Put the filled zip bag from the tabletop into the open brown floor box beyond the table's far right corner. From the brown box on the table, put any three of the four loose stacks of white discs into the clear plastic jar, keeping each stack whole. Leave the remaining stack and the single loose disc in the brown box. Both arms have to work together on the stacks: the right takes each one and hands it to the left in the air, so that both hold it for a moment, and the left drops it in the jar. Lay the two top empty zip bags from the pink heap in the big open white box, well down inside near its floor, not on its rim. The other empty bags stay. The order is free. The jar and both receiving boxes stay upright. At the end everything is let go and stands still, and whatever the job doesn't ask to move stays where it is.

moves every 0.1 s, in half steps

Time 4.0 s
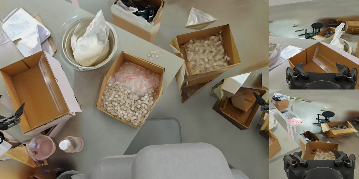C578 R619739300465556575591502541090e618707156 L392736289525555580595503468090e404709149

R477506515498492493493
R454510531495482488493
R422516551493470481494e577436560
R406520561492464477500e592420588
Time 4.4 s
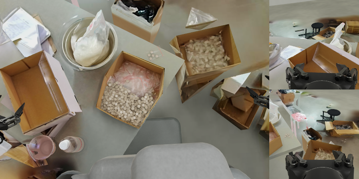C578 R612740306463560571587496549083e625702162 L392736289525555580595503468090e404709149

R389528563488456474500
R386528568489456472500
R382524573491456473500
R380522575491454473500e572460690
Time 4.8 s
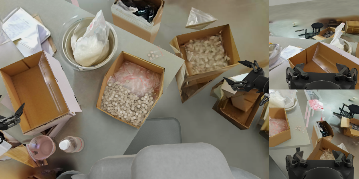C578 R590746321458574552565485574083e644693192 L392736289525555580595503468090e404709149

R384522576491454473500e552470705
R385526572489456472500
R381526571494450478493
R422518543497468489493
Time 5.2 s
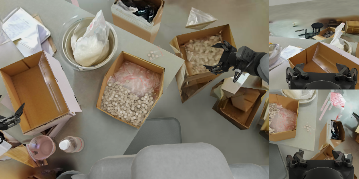C578 R570751334459584536537479591079e650690227 L392736289525555580595503468090e404709149

R462506517498488499495
R495500503
hold
hold
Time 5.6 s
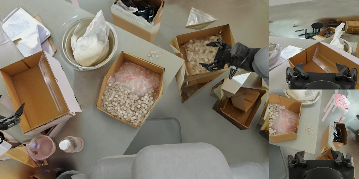C578 R568751335458584535534480592076e649691233 L392736289525555580595503468090e404709149

hold
R483510510497494495500
R468518518497488489500
R442526530495478482500
R429528539494472478500
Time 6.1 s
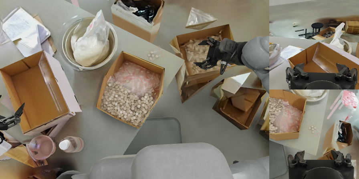C578 R561757339462588527523481596076e646688246 L392736289525555580595503468090e404709149

R422528549495468474500
R418534548494466476500
R416542541492462475500
R421544538491462473500
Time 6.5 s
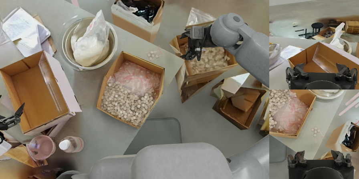C578 R547764347473595514496484599076e633681273 L392736289525555580595503468090e404709149

R426546536491464471500e388454621
R428546534493464473500e381456608
R432566529493464473500
R433588523493466473500
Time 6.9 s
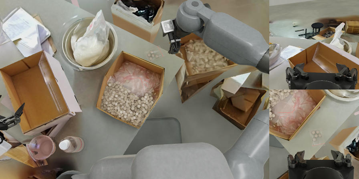C578 R536773354486599506473491596076e613675291 L392736289525555580595503468090e404709149

R448598507492470475500
R464594496491474479500
R483586495495486488500e438520531
R493586496499496496500e464526517
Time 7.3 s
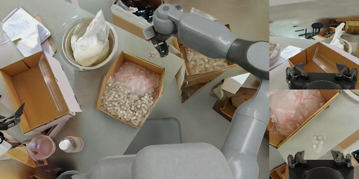C578 R528791355499600500456500590076e595680302 L392736289525555580595503468090e404709149

R503574497
R502564494
R501536498
R501516496
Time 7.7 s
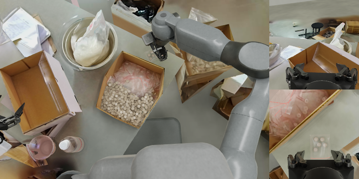C578 R528802354500600500456500590076e593685304 L392736289525555580595503468090e404709149

hold
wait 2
R497504503
R497508503
R495508503
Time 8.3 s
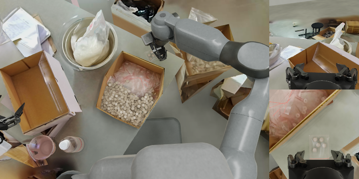C578 R527803354500600500456500590076e592685304 L392736289525555580595503468090e404709149

R495508503
R495508503
R495508503
R495510503
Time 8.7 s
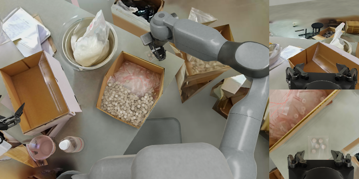C578 R527805355500600500456500590076e591686304 L392736289525555580595503468090e404709149

R495508503
R498508501
R499510502
R500512500e491496504
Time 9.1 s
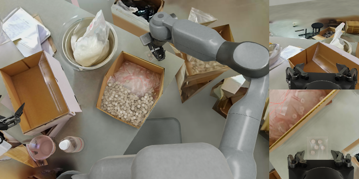C578 R526807355500600500456500590076e590687305 L392736289525555580595503468090e404709149

R500508500e491494502
R501504502
R501504504
R501508502
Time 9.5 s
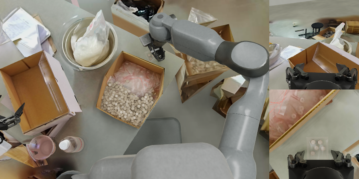C578 R526808355500600500456500590076e589687305 L392736289525555580595503468090e404709149

R502506501
R500500500
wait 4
R500496500
R500492500
R502492501500500500472 Le497472495
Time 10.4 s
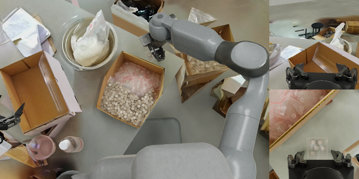C578 R526807355500600500456500590073e589687305 L392736290525555580595503468090e404708149

R499494502500500500472 Le497472495
R500496500500500500480
R500498500500500500492
R500498500500500500492
R500498500500500500492
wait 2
R502476501 L524500504498510501493
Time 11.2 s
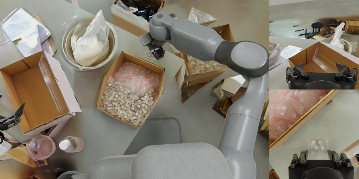C578 R526807355500600500456501590057e589686305 L393736290526555579595503467089e402704149

R504452499 L549502509498520501493
R534446503504496499490 L581504516495534503495e457452528
R562452502506492500490 L600508519493542504500e443442542
R603470501505490497490 L613510521492546506500
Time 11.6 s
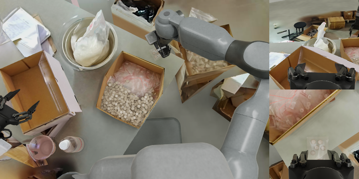C578 R534798355501600502452499587057e596680301 L409736293543559569584504445083e393697156

R629482504505490495490 L615508519493548504500
R642492518508490494490 L617510520493550504500
R641494530510488494490 L612516522492550506500e429472607
R638498540510486494490 L608522521492548506493e434474619
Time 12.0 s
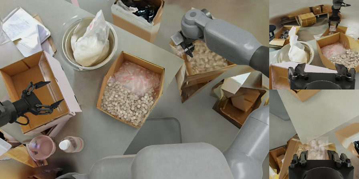C578 R560797359504600508442496581056e610676294 L434739298561564547559503419082e379693176

R637502544508488494490 L604528520491548504493
R636518548508488494490 L604538522492540508495
R632534549510486494490 L603548524491530512500
R616570538510486492490 L610560522489518516500
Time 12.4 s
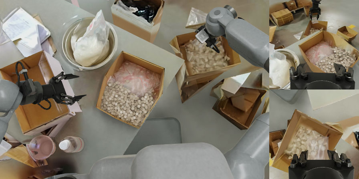C578 R585801370507598516432493573056e617678289 L455747304566570527537501407077e371691204

R598600527508486492490 L612568522491508518500
R565626512507484491490 L612578516490506520492
R546636506507486491490 L606586515490506520492
R521644498504484493490 L602592515490506520494
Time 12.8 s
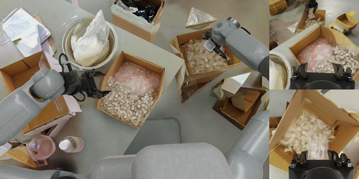C578 R597824375510597524424492565056e615689291 L478763309556580521534500406070e373690236

R518646497504484493490 L595594518490506520500
R512634495504486493490 L581594522491504525500
R510620492504488495490 L580594524492504523500e603456667
R505594495501492496490 L563582521495504519500
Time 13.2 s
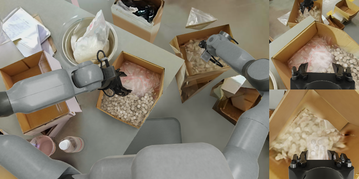C578 R599848375511595528418492557056e607705295 L497780313545588514531500405069e388681269

R504578493 L549574520496502515500
R499564498 L528564510495500509500e560498560
R497560495 L515556506e545488539
R497536497500500500515 L496532507
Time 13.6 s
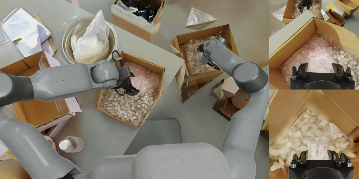C578 R600859375512595528418494557057e601714296 L503792315541591512530499405069e400681282

R497516497500500500515 L493512502
R498502501501500502512 L495502503
L496502501
L496502501
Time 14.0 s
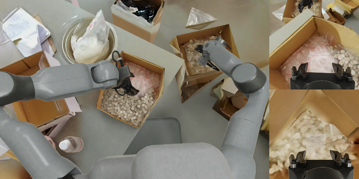C578 R600860375511595529418493556070e601716295 L503793315540591512530499405069e401681282

L496502501
L496502501
L496502501
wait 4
L499504498
L499506498
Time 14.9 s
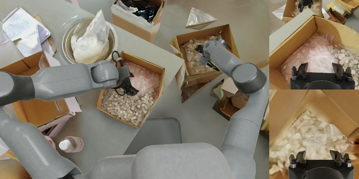C578 R600860375511595529418493557070e601716295 L502793315540591512530499405069e401680283

L499508498e514472508
L499510498502498501500e522462512
L494508498
L496508493
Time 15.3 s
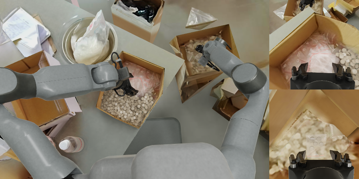C578 R600860375511595529418493557070e601716295 L502795315540591514532500405069e404676284

L500508494e522472510
L501510496e529464514
L496508499
L498508499
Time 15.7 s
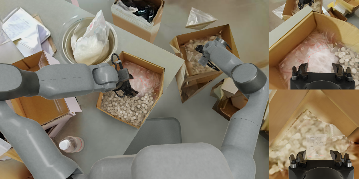C578 R600860375511595529418493557070e601716295 L502796314540591513531500405069e407672286

L499508502e520482510
L500508500e524476511
L496510501
L496512501
